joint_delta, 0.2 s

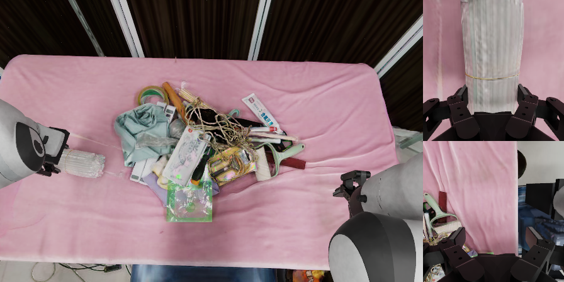R joints 0 -40 0 -153 0 111 45, 325 -250 311, -4 1 -100, -100 1 4, 85. L joints 13 22 12 -133 -10 155 83, 465 479 49, 0 0 -100, -100 9 0, 63. Camera 252 5 859, 36 2 -93, 8 -100 1

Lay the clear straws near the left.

L497497499493500504497460
